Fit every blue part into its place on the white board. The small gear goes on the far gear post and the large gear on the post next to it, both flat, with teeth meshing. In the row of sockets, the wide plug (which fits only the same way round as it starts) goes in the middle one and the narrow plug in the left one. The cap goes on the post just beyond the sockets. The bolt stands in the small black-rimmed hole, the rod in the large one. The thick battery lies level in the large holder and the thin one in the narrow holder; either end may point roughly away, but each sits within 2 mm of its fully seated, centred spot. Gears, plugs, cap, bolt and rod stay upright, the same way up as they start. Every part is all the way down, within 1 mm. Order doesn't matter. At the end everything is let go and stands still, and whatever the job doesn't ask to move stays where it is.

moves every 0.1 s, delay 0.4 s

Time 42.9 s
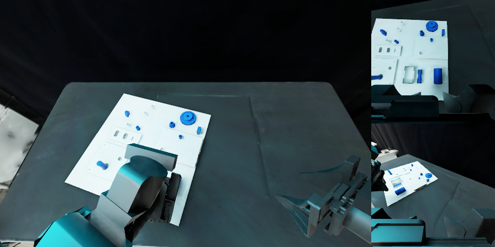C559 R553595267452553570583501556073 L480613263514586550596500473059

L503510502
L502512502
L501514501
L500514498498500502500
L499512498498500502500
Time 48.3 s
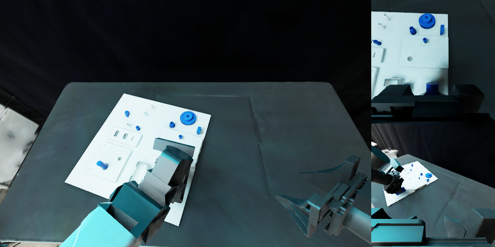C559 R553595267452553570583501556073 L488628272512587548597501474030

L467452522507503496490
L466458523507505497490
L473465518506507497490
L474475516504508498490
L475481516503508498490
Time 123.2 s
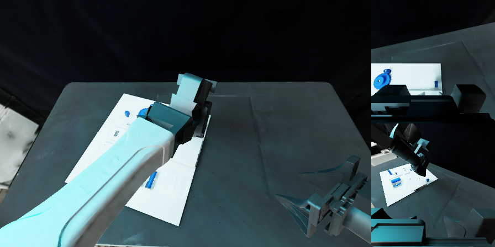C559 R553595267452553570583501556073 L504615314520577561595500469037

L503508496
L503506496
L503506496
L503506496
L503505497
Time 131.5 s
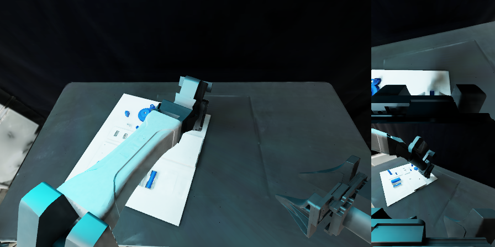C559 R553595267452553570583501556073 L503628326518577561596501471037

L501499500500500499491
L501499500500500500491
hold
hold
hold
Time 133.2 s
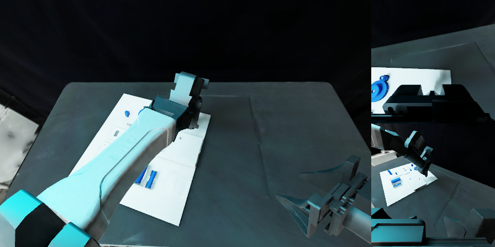C559 R553595267452553570583501556073 L498622325516577562596501474009

L466469493505506497491
L468469493505506497491
L466471493505506498491
L465473492505506498491
L469476492505506498491
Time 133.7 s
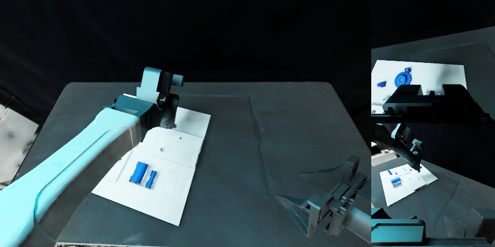C559 R553595267452553570583501556073 L482618322514578561597501476009

L467477492505506499491
L466477492506506499491
L468478493506506499491
L466479493506506499491
L467481493506507499491
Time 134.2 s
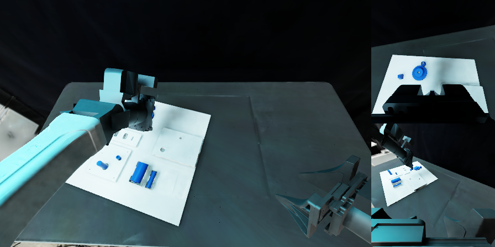C559 R553595267452553570583501556073 L464617318515579560597501475009

L469482493505507499491
L478489495504507499491
L488493496504506499491
L495496496503506499491
L497495497503505499491
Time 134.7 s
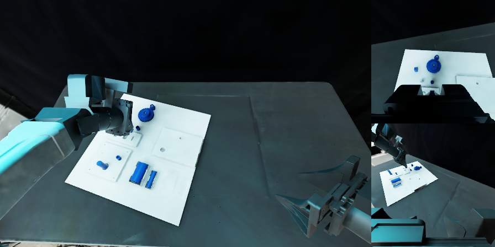C559 R553595267452553570583501556073 L449618315515579560597501475009

L496494499503505499491
L496495500503504499491
L498497500503504499491
L500499500502503498491
L501499499502503498491
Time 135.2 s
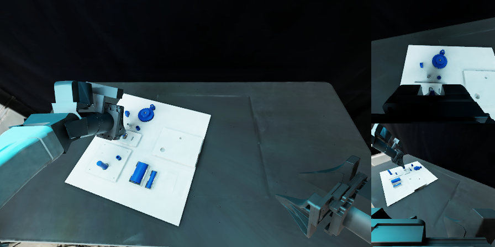C559 R553595267452553570583501556073 L443621314516580558596500473009

L501500500502503498491
L501502499501503499491
L501501499501503499491
L501500500501503499491
L501500500501503499491
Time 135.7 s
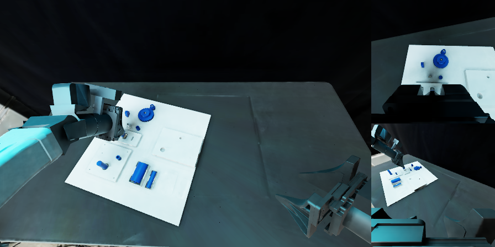C559 R553595267452553570583501556073 L442622314517579559596500472009

L501499500501503499491
L501499500501503499491
L501499500501503499491
L502500501502502498491
L502501503502500497491
L502504501
L501505500499500497491
L501507498498500498491
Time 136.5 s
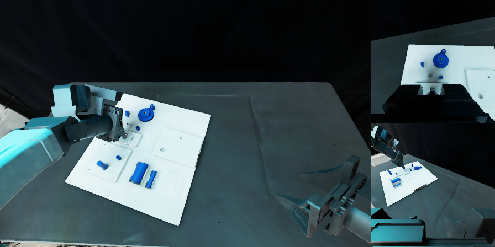C559 R553595267452553570583501556073 L442623314517578560596500472009

L501507498498500498491
L501506498498500498491
L501506498498500498491
L501507498498500498491
L501506498498500498491
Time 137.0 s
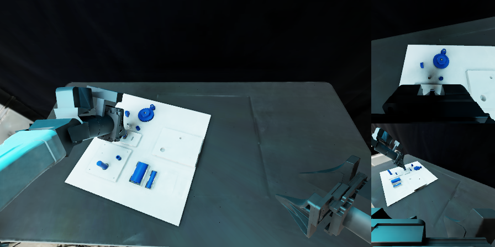C559 R553595267452553570583501556073 L442625315518578560596500471009

L502506498498500498491
L502507498498500498491
L502508497497500498491
L502508497497500498491
L502510497496500498491
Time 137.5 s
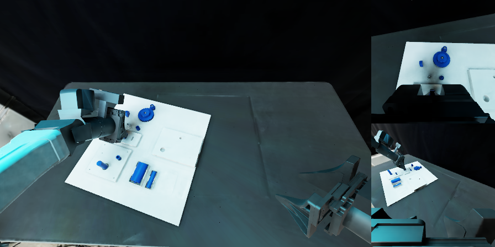C559 R553595267452553570583501556073 L442627314518579558596499471009

L502513496496500498491
L500500500500500500491
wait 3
L500494501501500500514
L500488501503500500514
L502483506504499500513
L505478509505499500500
L502469504506499500500
L497460499508500500500
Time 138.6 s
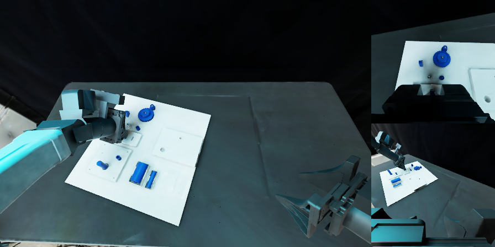C559 R553595267452553570583501556073 L442628314518580558596499471018

L500451511508497500500
L505444524508494501500
L503446539509491500500
L500452547510489500500
L500470538506489499500
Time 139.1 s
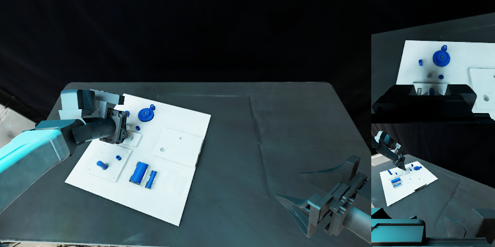C559 R553595267452553570583501556073 L442627313518580557596499472022

L496489527502490500513
L494496521501492500513
L494495519501493500505
L494492517502494500500
L495489516504495500500
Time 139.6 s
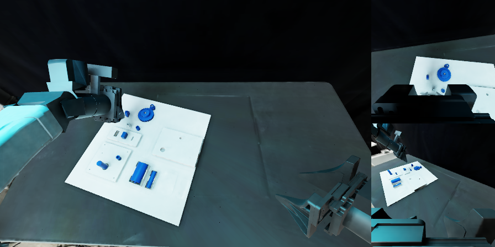C559 R553595267452553570583501556073 L442613326512576564598500481026

L497489512504497500500
L498491510504498500500
L499493509504498500500
L499494509504498500500
L499496507503498500500
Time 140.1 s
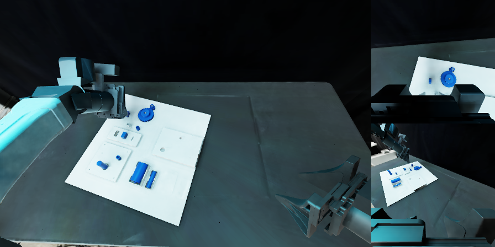C559 R553595267452553570583501556073 L441617330509578562599499487035

L499497505
L499497504
L499496503
L499496503
L499496503
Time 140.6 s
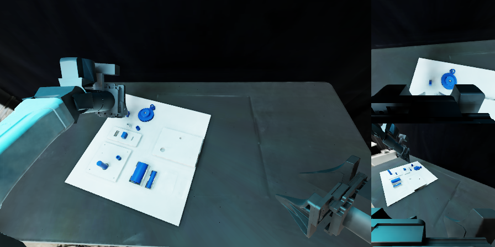C559 R553595267452553570583501556073 L441618331509577563599499487035

L499496503
L499496503
L499496503
L499496503
L499496503
L499496503
L499496503
L499496503
L500496503
L500496503
L500496502
L500496502
L500496502
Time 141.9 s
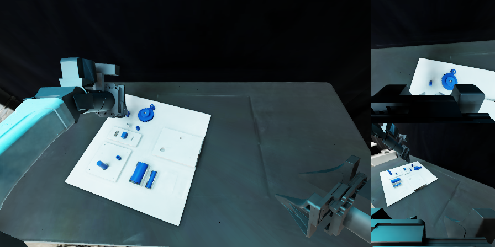C559 R553595267452553570583501556073 L440618332508577563599499488035

L500496502
L500496502
L500496502
L500496502
L500496502
L500496502
L500496502
L500493514502502501500
L500489526503505502500
L500496527503505503500
L500506522503506503500
L500516509500505502500
L501519502498504502500
L501516497498503501500
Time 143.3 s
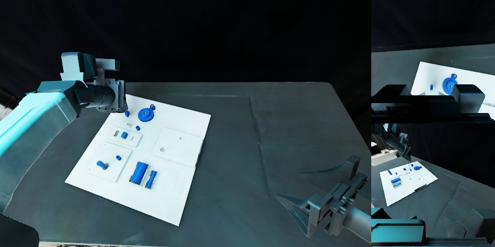C559 R553595267452553570583501556073 L440616337508576565599500488035

L501513496498503501500
L502515493497503501500
L502519490496503501500
L502518490496503501500
L502518491496503500500
